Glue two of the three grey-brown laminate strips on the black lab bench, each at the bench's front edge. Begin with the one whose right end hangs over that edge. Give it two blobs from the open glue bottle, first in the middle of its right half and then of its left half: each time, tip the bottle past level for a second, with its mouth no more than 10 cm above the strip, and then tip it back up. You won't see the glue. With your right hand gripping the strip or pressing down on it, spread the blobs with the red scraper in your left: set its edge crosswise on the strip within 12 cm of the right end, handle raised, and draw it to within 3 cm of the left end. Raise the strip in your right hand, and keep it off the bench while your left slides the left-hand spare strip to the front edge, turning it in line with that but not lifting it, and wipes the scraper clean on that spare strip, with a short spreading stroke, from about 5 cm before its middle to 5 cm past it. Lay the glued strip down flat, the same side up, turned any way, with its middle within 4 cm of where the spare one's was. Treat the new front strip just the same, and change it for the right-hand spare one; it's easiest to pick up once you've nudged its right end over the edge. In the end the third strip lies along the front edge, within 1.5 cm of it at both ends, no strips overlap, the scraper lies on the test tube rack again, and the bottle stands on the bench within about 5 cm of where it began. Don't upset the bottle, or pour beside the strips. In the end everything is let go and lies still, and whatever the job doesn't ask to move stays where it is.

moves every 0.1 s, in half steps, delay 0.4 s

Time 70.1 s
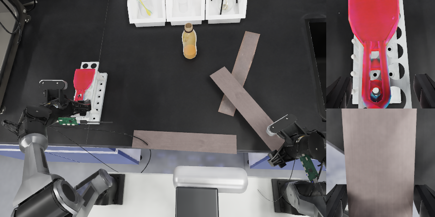C568 R566696286490598515585501553064 L401678327504582557600501492061

L487498515504494500500
L487498515504494500500
L489498513504494500500
L491494511
L494494506
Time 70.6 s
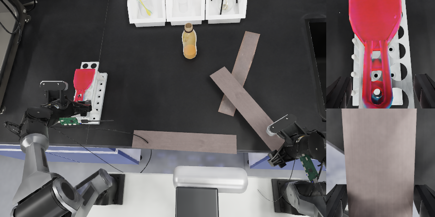C568 R566696286490598515585501553064 L401679328504582557600501493061

L496496504
L498496502
hold
hold
hold
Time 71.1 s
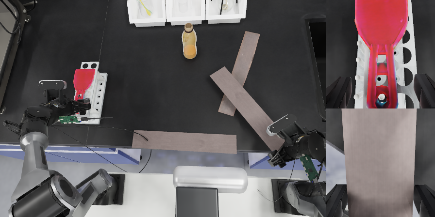C568 R566696286490598515585501553064 L400679329502581558600500495061

hold
L502508498500502500488
L502516498500504500488
L502526498500504500495
L504534496
L504532496
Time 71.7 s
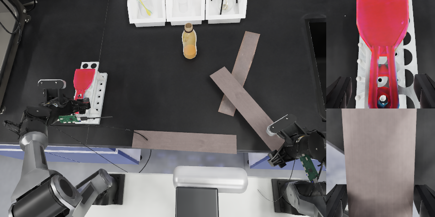C568 R566696286490598515585501553064 L399679330502581559600501496058

L504526496
L504518496
L504512494
L506512494496502498460
L506512492496502498460
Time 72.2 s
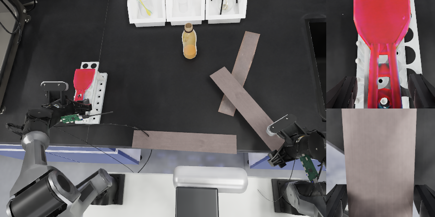C568 R566696286490598515585501553064 L399683330503580559600501494050

L506510492496502498465
L506510492496504498465
L506510494496502498465
L506498494
L506486494498502498490
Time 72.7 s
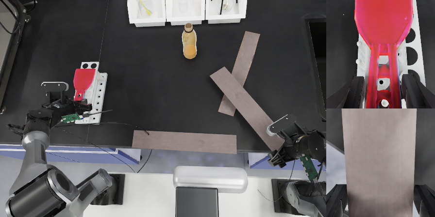C568 R566696286490598515585501553064 L399683330502580560600501494035

L510464495500504498490
L514442497504506500490
L542428506504520502490
L567422513502534504490
L611436510496556506490
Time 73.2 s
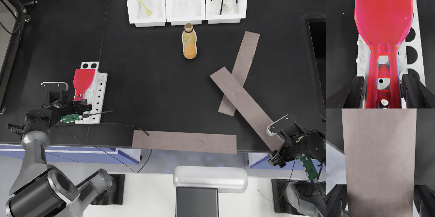C568 R566696286490598515585501553064 L399683330503581559600500494035

L642450505490572507490
L660466488487582511490
L665474475485586515490
L660488456483586519490
L653496442481586521490
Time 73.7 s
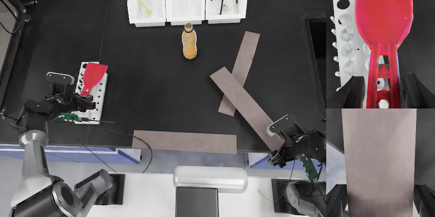C568 R566696286490598515585501553064 L415673330519583552594501466035

L638512427481584525490
L626520417483584529490
L611532406488584533490
L599538403490584535490
L588542411494572532490
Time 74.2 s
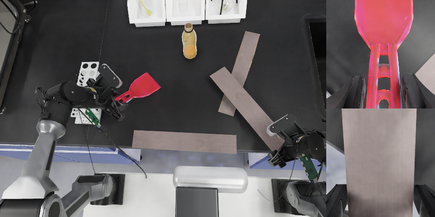C568 R566696286490598515585501553064 L448672321532592523555502416035

L578544422497560528490
L569534448501540520490
L565528471503524512490
L550514491504510506490
L534506500506504502490
